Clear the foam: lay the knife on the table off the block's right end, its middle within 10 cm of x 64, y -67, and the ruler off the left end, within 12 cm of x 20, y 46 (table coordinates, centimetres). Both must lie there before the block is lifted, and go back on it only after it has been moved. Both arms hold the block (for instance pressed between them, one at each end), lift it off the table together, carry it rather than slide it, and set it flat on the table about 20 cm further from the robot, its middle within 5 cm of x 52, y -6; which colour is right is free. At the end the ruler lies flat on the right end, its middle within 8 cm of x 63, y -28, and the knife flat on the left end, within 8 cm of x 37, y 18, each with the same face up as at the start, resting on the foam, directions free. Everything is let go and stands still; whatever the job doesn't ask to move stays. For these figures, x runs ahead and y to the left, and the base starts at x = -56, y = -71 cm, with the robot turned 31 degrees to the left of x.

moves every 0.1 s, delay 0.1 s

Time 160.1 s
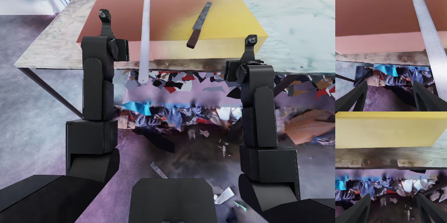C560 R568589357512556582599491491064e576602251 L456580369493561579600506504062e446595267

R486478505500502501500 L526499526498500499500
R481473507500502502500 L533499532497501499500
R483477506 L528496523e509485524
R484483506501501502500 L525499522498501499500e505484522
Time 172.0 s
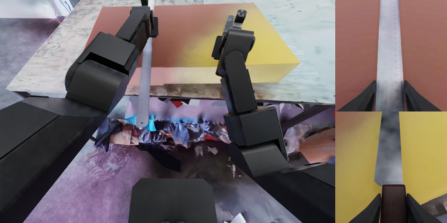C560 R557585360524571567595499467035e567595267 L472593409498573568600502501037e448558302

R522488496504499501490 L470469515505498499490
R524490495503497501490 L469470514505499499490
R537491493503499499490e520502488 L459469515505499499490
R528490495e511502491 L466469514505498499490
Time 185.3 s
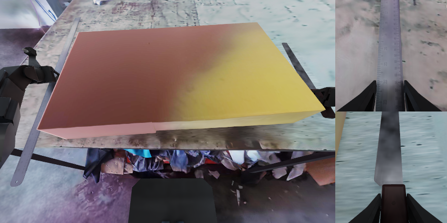C559 R655615342500567574600499501035e631572234 L361619371490572569599500515037e392565267

R495516494 L510510503498503501490
R496515495 L509509503
R496515496 L508509502
R496518495 L507513501497502501490
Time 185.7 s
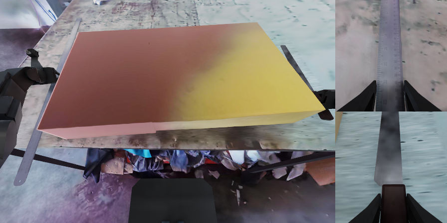C559 R655618342500567574600499501035e630572235 L362622371490571569599500515037e393564269

R495517496 L508511502498502501490
R496513496498500501530 L509506504498502501527
R496508497499500501530 L509504503498502501527
R496506498499500501524 L508504502498503501520
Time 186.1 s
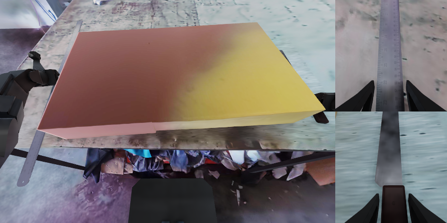C559 R655621341499568574600500501059e630573235 L362622372490571570599499515060e393564270

R496506498499500501505 L509510498497503501500
R496506498 L507510498497502501500
R496506498 L507510497497502501500
R496506498 L506509498497502501500
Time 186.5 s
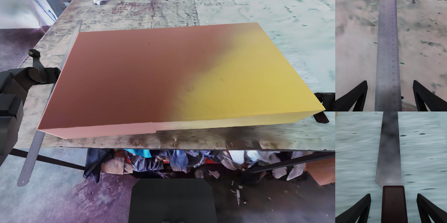C559 R654621341499568574600500501063e630573235 L362622372491571569599500514063e393563270

R497505498 L505507498
R499503498 L503505498
hold
hold
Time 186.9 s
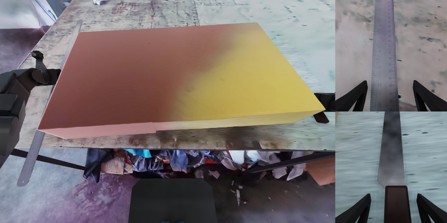C559 R654621342499568574600501501063e629573235 L364624372491572568599500513063e394564270

hold
R500490499 L500492499
R500480499 L500482500
R499464513501498503537 L500465498503500497537
R500451526502498507537 L497458492504500494537
R505444541503499511523 L489452484507499490523
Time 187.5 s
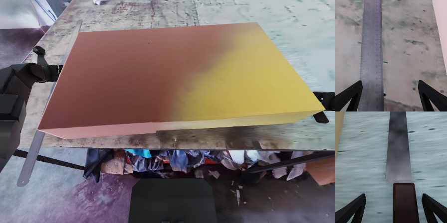C559 R650615344491570571599510503096e630572239 L371618372498575566599494509095e392566267

R509447544503498513500 L484449479508498487500
R509458542500499514500 L484452476507498487500
R509465538498500515500 L489454477507498486500
R499473532499501513500 L496461481506498489500
